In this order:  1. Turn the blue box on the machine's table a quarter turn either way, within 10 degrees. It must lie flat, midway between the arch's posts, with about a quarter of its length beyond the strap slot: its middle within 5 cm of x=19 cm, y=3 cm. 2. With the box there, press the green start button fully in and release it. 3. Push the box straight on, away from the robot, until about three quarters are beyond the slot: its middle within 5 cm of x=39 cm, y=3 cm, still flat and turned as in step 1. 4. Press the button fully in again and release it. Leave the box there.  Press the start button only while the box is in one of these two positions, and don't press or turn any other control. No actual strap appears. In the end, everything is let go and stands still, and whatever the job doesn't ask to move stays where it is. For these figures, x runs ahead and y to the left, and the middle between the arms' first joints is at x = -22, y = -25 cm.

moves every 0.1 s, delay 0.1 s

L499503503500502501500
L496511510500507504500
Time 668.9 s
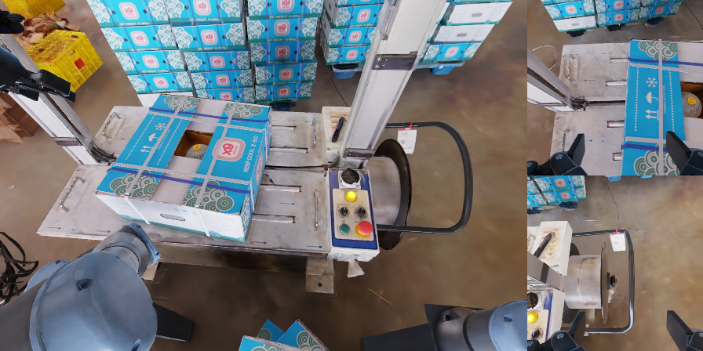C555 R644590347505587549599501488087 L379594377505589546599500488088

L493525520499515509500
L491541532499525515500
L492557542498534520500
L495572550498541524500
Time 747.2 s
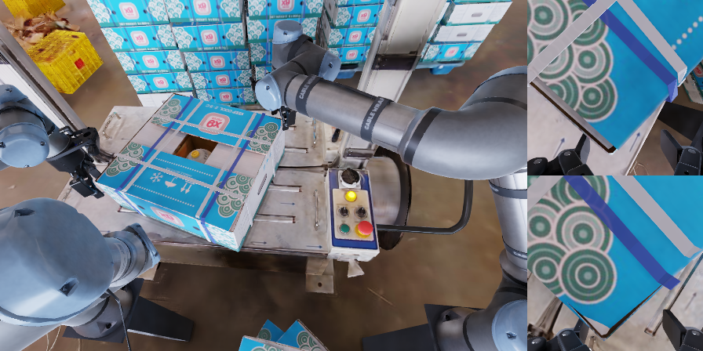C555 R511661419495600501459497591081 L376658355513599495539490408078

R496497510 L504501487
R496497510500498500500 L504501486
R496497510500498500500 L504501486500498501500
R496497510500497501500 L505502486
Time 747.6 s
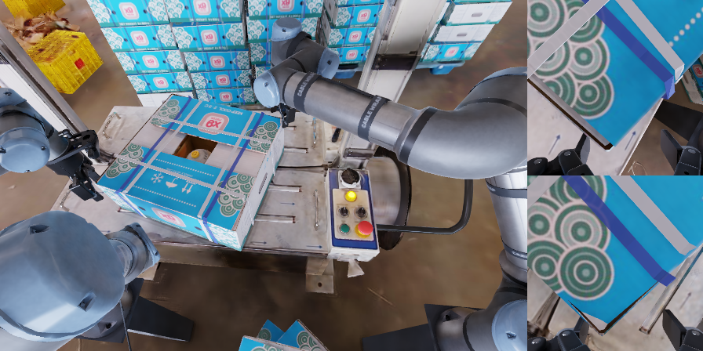C555 R510660422496600502457497590081 L376658352512599496541491409078

R495497510 L505502486500498501500
R495497510 L505502487
R495497510501498500500 L505502487500497500500
R495497510501498500500 L505502487
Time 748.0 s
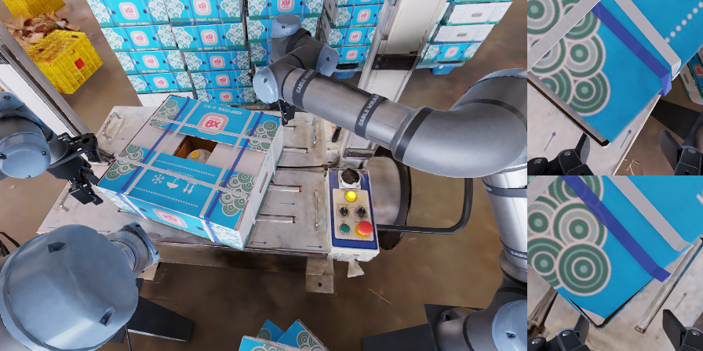C555 R510659423495600501456497590081 L377658350511599497542492410078

R495498509500497500500 L505501487500497501500
R495498509 L505501487
R495498509 L505501487500497501500
R496498507 L504501490
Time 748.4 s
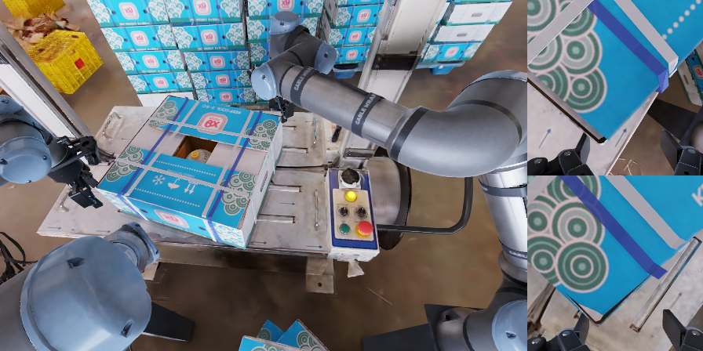C555 R509658426496600501454497589081 L377658347510599497545493411078

R496498507500498500500 L504502490
R496498507 L504502490
R496499507 L504502491
R496499507501498501500 L504502491499499500500
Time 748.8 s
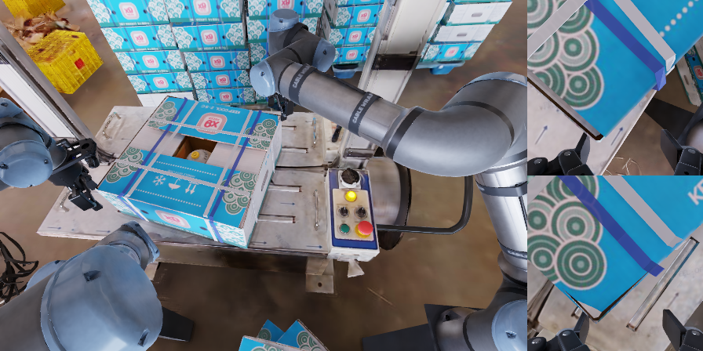C555 R509658427496600501452497588081 L378657345509600498546494412078

R496499506 L504502491
R496499506 L504502492
R496499505 L504502492499499500500
R496500505 L504502493
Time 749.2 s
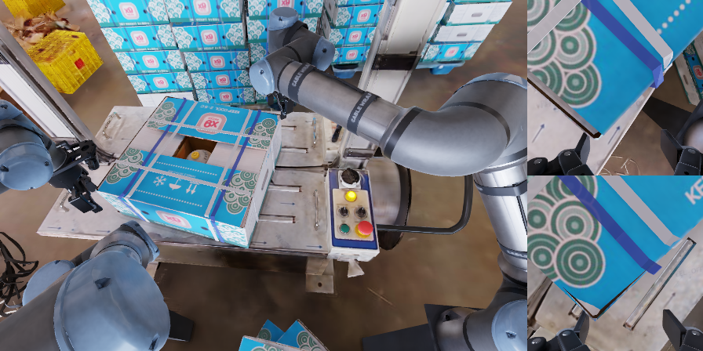C555 R508657428495600501451497587081 L378657343508600498547494412078

R496500505 L504502493500499500500
R496500504500499500500 L504502494
R496500504 L504502494500499500500
R497500504 L504502494
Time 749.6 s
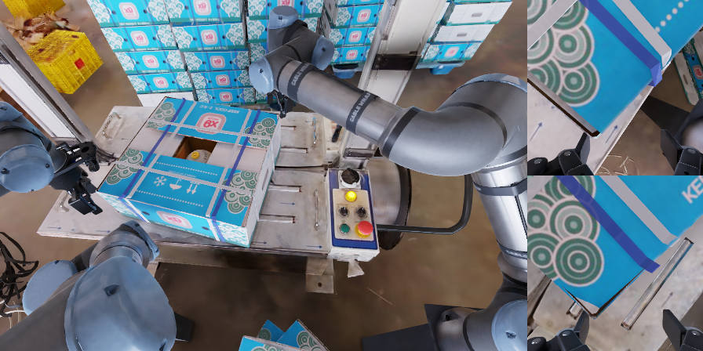C555 R508657429495600501451496587081 L378657342508600498548494412078

R497500504 L504502495
R500499502 L501500496
R503497501 L498498498
R503498500 L498498499
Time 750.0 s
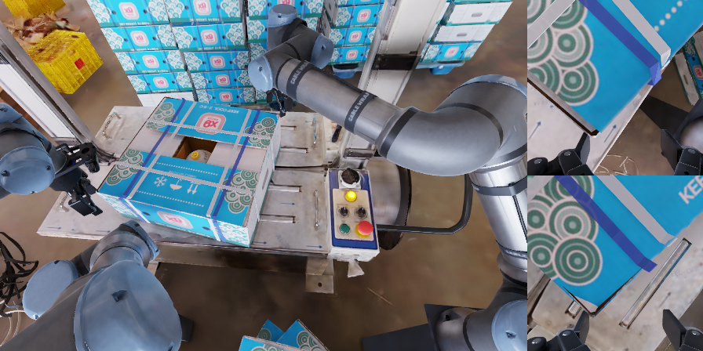C555 R508656430495600501451496587081 L378657341507600498548495412078

R503499500 L498498499
R502498500 L498498500
hold
hold
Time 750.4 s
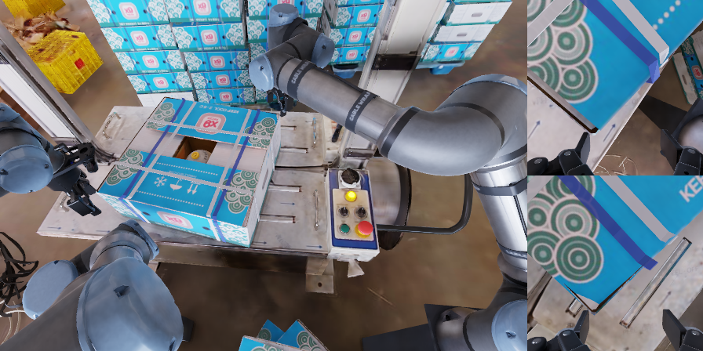C555 R508656430495600501450496587080 L378657341508600498548494412078

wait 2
R500505496 L501503506
R500509493 L501505511
R500513490 L502507517500499501500
R500514489 L502507518
R499516488 L503507520
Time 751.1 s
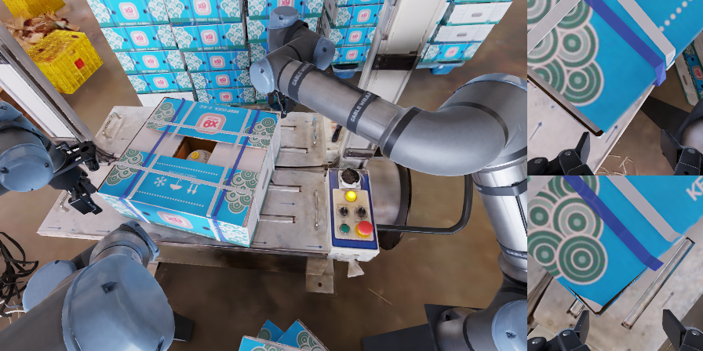C555 R509658429495600501450497587080 L378658343508600497548494413078

R498516487500499500500 L504507520
R497517487 L505507521
R496513491 L505505515
R496508495 L505503510
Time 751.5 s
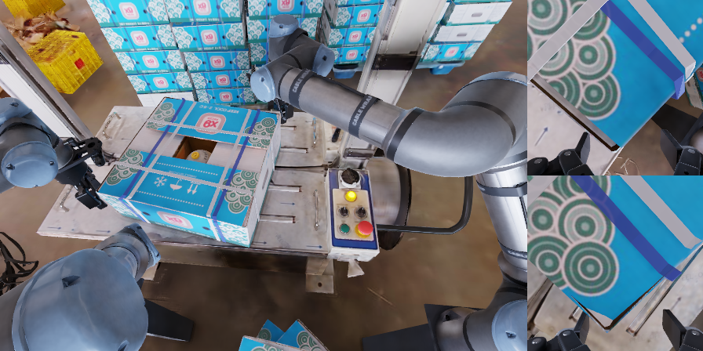C555 R508661426495600501450497587080 L379659348507600497549494413078

R495504498 L505501504
R495501500 L505499501
R495500502 L504499498
R496500503 L504499497
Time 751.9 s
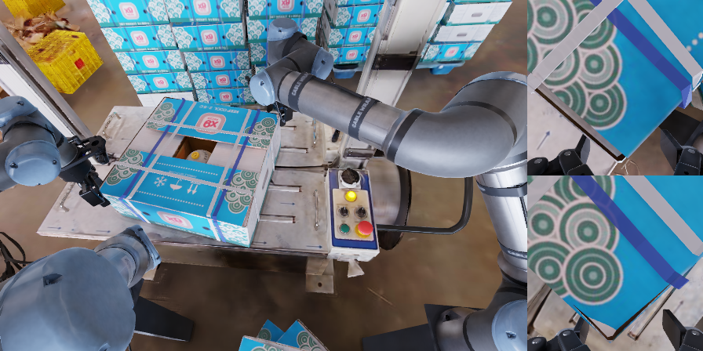C555 R508662425495600501450496586080 L380660349507600497549494413078

R497501504500499500500 L503499495500499500500
R497501504 L503500494
R497501504 L503500493500498501500
R498501504 L503501493
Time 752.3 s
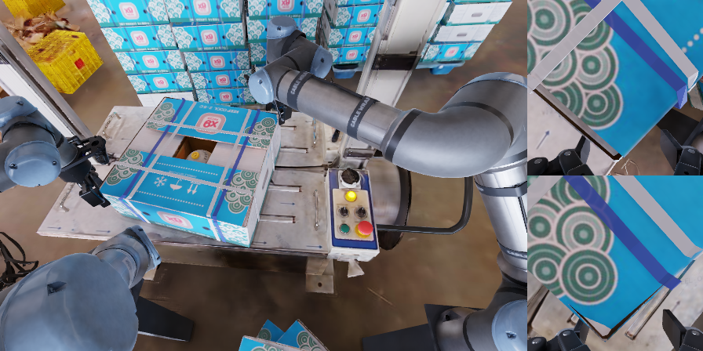C555 R507661426495600502449496586080 L380659349507600498549494413078

R497501505500498500500 L503501492
R497500506 L504501491
R496500506 L504502490500498500500
R496499506 L505502490
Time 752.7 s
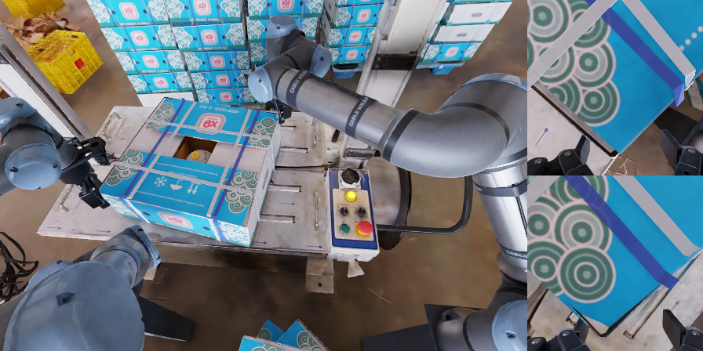C555 R507661427495600501448497586081 L380659347506600498550495414078

R495499507500498500500 L505502489500498501500
R495499507 L505502489
R495499508500497500500 L505502488500498501500
R494498508 L506501487
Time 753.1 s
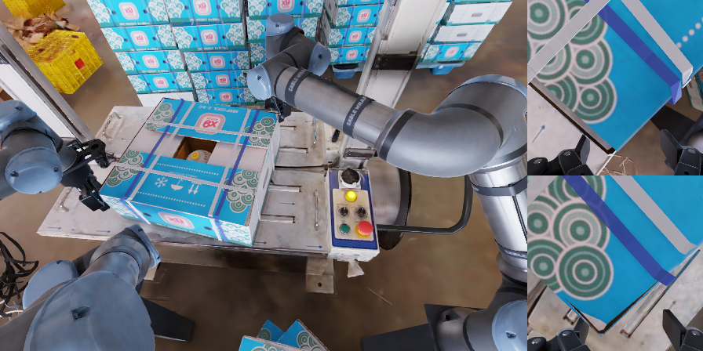C555 R506661428495600501447497585081 L381659345505600499552496415078

R494498508 L506501487500498500500
R494498508500498500500 L506501486499498500500
R494498508500498500500 L506501487499497499500
R494498508500497501500 L506501487
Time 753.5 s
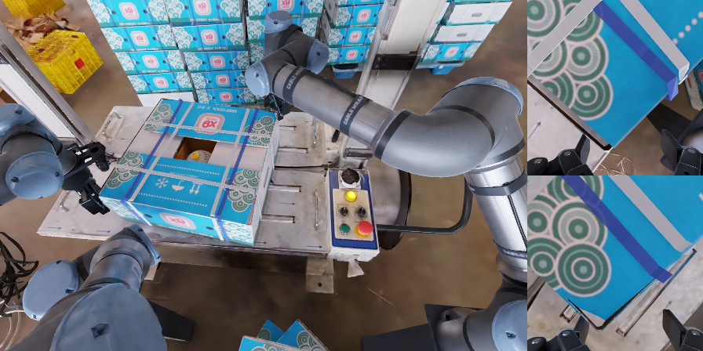C555 R506660430496600501446497584081 L382659342504600499553497415078

R494498508 L506502487
R494498508 L506502487500498499500
R494498508501498500500 L507502487500498499500
R494498508501498500500 L507502487
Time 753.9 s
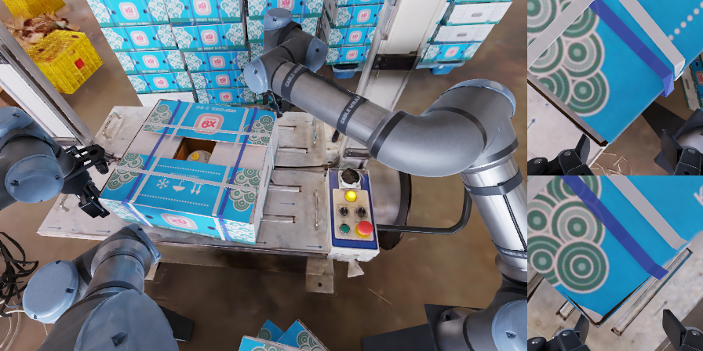C555 R505659431495600501444497583081 L382658340505600499555497416078

R494498508501497500500 L507501487500498500500
R494498508 L507501487499498500500
R493498508 L507501487499497500500
R493498508500498500500 L506501487
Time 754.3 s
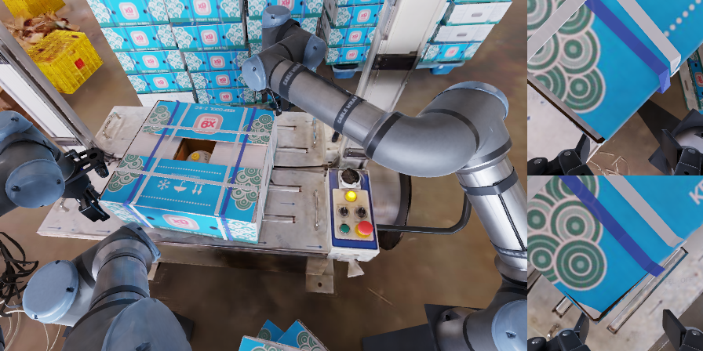C555 R504658433495600501442496582081 L383658337505600500556497417078

R493498508500498500500 L506501487
R493498508500497500500 L506502487500498499500
R493498508 L507502487500498499500
R493498508 L507502488
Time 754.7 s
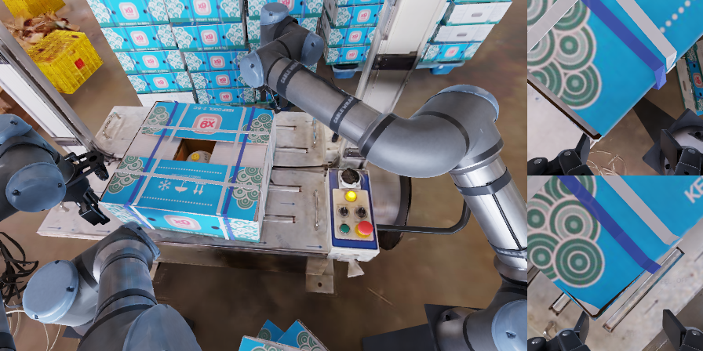C555 R503657435496600501441497581081 L384658334504600499558497419078

R497497506 L504500491
R500496503 L500498494
R503496501 L497498500500499500500
R504496499 L495498506
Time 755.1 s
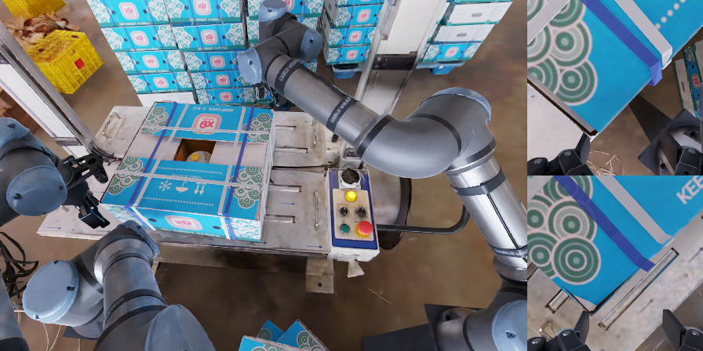C555 R502656437495600501440496580080 L385658332505600499559497419078

R504495499 L493498511502499501500
R503494498 L492498514
R503494498 L493499514502500502500
R503495498 L494499513
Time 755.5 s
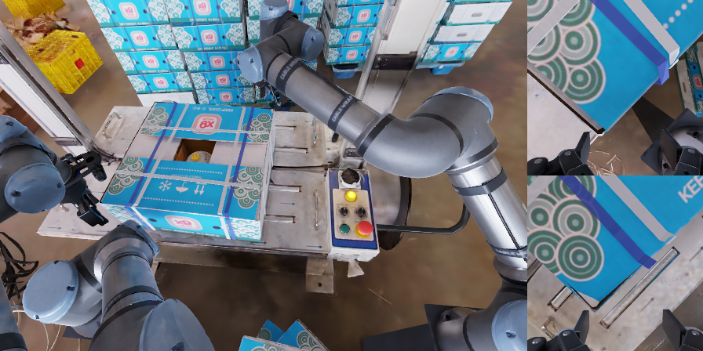C555 R503655437495600501440496580080 L383657333504600500560497420078

R502495498 L495500512502500502500
R502495499 L495500511
R502496499 L496500510
R502496499 L496500509
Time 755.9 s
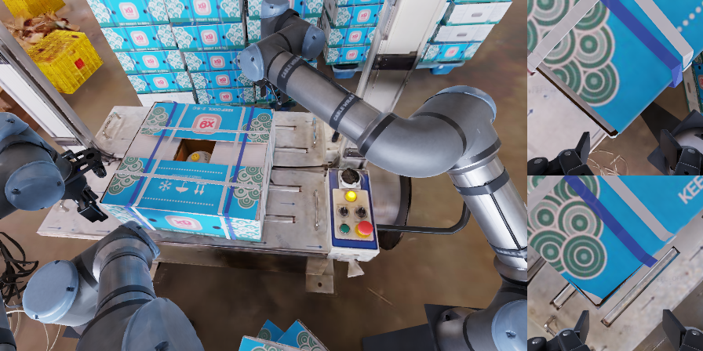C555 R503654436495600501440496580080 L382657337503600502560499420078

R501496499 L496500508502500501500
R501497499 L497500508
R501497499 L497500507
R501498499 L498500506
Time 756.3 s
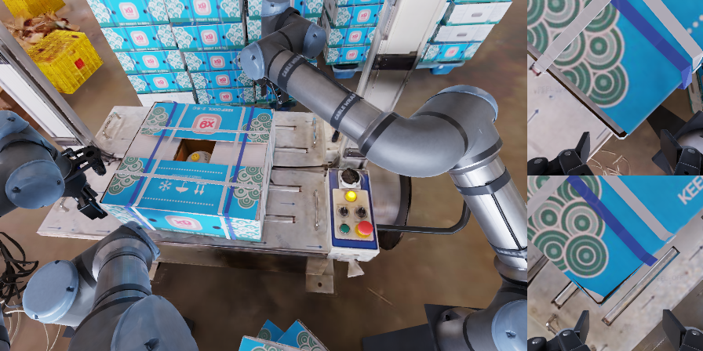C555 R504653436495600501440496580080 L381657339502600503560501420078

R501498499 L498500506
R501498499 L498500505
L498500505501500501500
L498500505
